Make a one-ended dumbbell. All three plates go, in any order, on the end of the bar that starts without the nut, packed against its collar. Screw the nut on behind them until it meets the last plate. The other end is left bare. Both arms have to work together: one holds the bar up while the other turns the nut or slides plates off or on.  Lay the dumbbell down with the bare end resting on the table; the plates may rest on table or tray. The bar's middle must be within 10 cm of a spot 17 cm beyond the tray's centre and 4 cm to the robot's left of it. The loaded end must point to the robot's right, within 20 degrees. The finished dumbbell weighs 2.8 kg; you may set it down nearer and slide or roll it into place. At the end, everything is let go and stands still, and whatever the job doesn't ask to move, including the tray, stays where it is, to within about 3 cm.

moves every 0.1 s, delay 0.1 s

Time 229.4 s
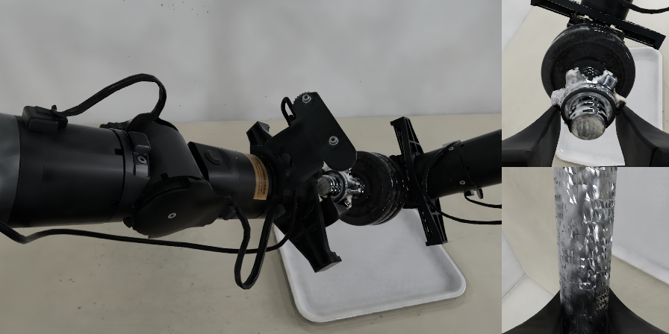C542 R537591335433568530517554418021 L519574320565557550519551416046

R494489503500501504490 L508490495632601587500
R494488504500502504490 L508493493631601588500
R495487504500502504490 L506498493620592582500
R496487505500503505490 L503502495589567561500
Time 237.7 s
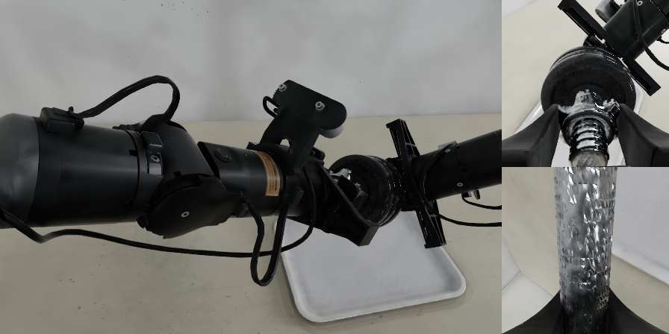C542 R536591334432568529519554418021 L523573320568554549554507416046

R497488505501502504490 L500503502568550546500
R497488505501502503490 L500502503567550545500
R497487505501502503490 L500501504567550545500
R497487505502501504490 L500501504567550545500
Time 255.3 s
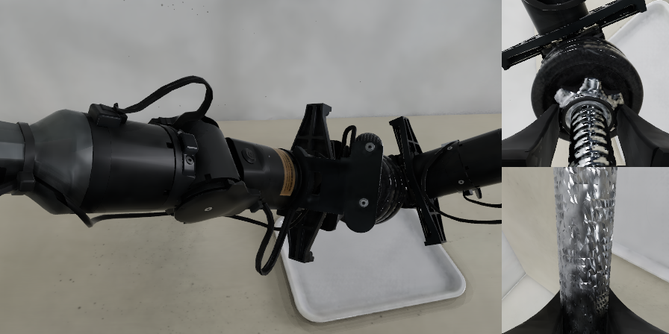C542 R536590335432567530517554417021 L526576325566556550478578442046

R496490502 L506498496559547539500
R496490503 L505500496559547539500
R496490503 L505500495559547540500
R496490503 L505502495559546541500
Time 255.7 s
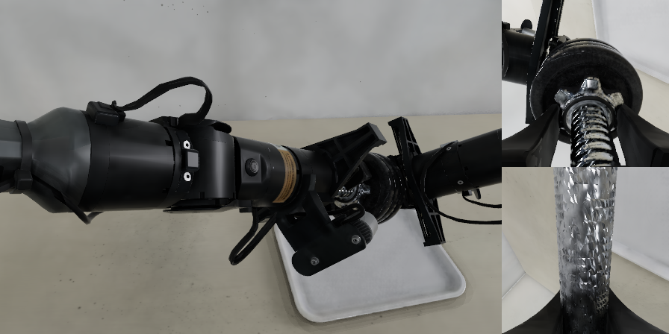C542 R536590335432567530517554417021 L526574325568553550432571518047

R497490503 L504503496559546541500
R497490503 L503503497559545541500
R497490503 L502504497559545541500
R497490503 L501505498559545541500
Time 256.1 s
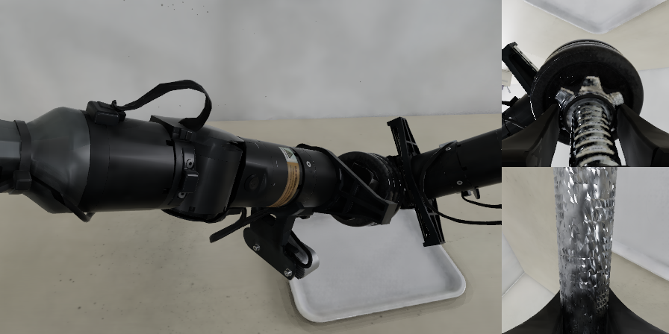C542 R536590334432567530517554418021 L528573323570553548440506580047

R497490503 L500505500541530529529
R497490503 L500504500522516516529
R497490503501500503490 L499504501508506507518
R497490503501500503490 L499504501502501503500
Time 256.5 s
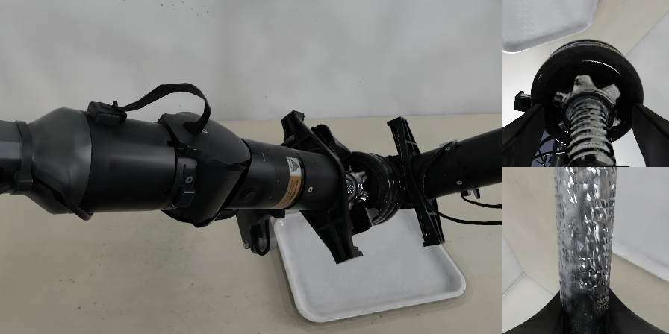C542 R536590335432567530518554418021 L528574322571554546475458587073

R497490503501500503490 L500504500
R497490503501500503490 L500504500
R497490503501500503490 L499504501
R497490503501501503490 L499504501
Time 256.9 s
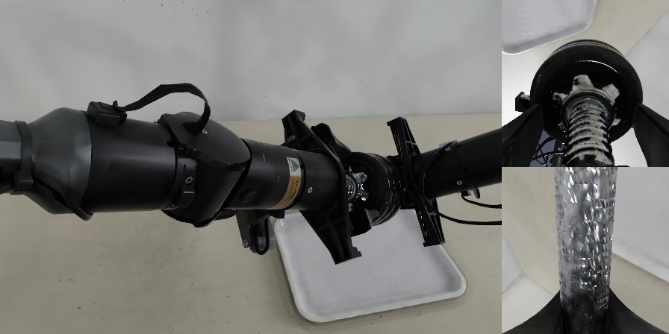C542 R536590335432567530518554418021 L528574322571554546476457587075

R497490503501501503490 L499503501
R497489503501501503490 L500503500
R497489503501501503490 L500503500
R497490503501501503490 L499502500
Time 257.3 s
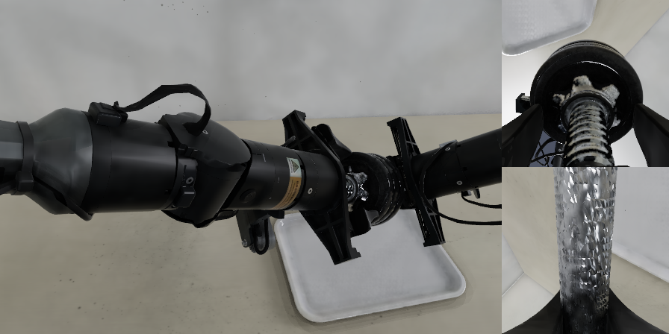C542 R536590335432567530518554418021 L528574322570554546476456587075

R497490503501500503490 L500502500
R497490503501500503490
R496489503501501503490
R496489503501501503490
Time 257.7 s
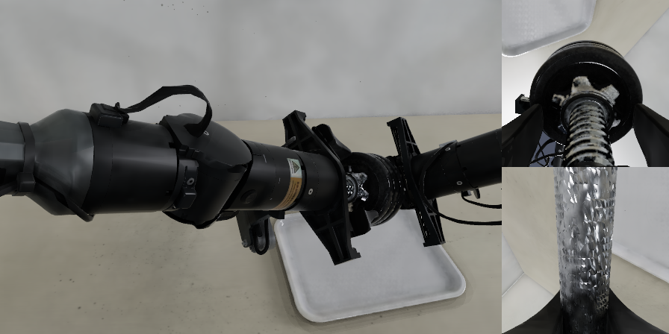C542 R536590335433567530518554418021 L528574322570554547476456587075

R496489503501500503490
R496489503501500503490
R496489503501500503490
R496489503501501503490
R496489503501501503490 L499501500
R496489503501500503490 L499500499
R496489503501500503490 L499500500468477479500
R496489503501500504490 L499500500436453457500
R496489503501501504490 L499499500411434441500
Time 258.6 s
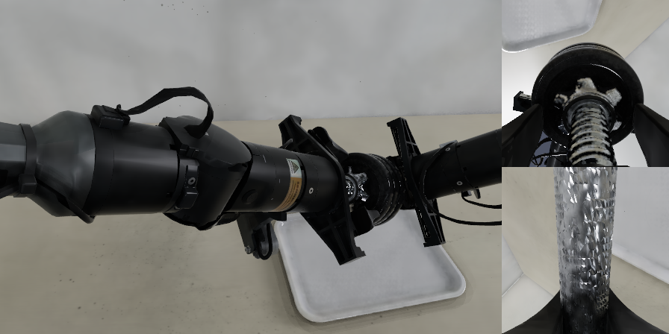C542 R536591335433568530518554418021 L528575322570554547462473588075

R496488503501501504490 L499498500402427435500
R495488502501500504490 L500497501400425433500
R495488502501500504490 L500497502400425433500
R494488502501500504490 L500497502437453458468
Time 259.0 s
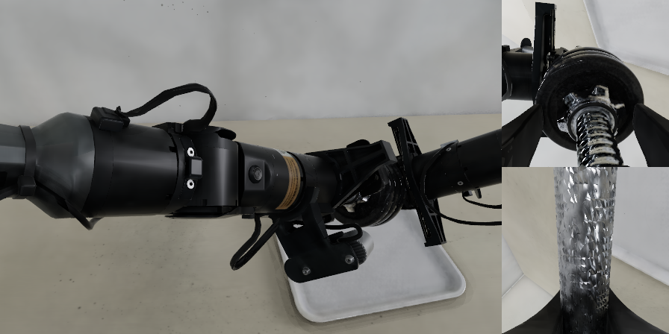C542 R537591335433568530518554418021 L527575323569554549436577504075

R494488502501500504490 L500496502475481482468
R494488502501500504490 L500496502513510508481
R494488502501500504490 L501496502533525521500
R494488502501500504490 L501496502546534529500
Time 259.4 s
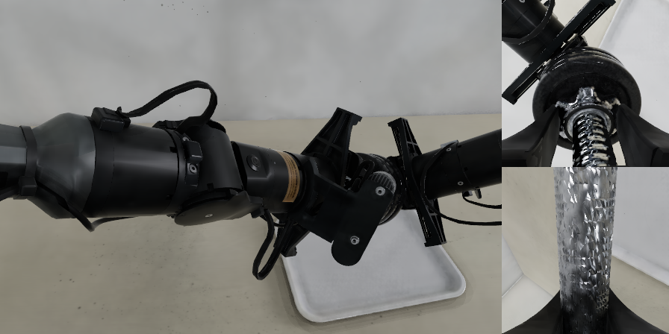C542 R537591335433568530518554418021 L527576323568555549457583465046

R493483503502501505490 L501495502552539533500
R494481504503500504490 L501490502553540532506
R494482504503500504490 L501490501553541533500
R493475506504500505490 L502489501553541532500
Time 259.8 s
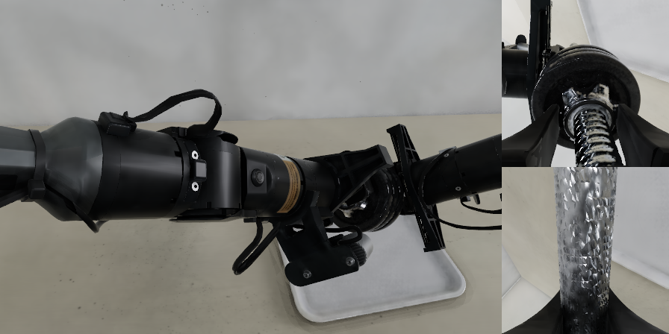C542 R537594334433569528518552416021 L527578323567556548428564526047

R494475506504500504490 L503486501554542532500
R494478505503500504490 L502488501540531524500
R494482503502500504490 L502491500525520515500
R494485501501500504490 L502492499514511507529
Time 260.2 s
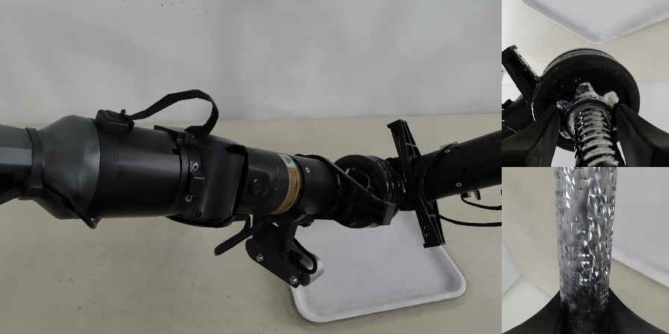C542 R537592335433568530518554418021 L527577323568555548433520571047

R494485501501499504490 L502492499509508504529
R494486501501499504490 L503492499505505501518
R495486502502500504490 L502492499502503499500
R495485502502500504490 L503492498
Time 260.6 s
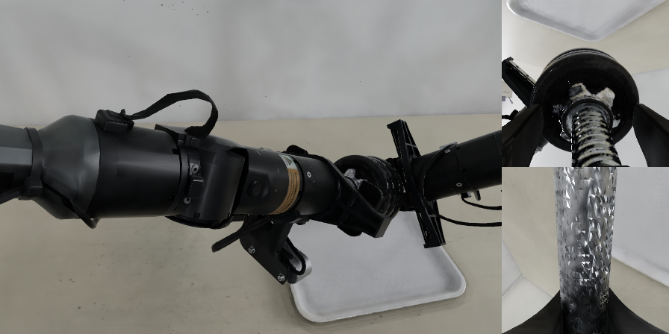C542 R536592335433568530518553417021 L527576323568555548437509577075

R495485502502500504490 L502492499
R495485503502500504490 L502493499
R495485503502500504490 L501494500
R495486503502500504490 L501495500
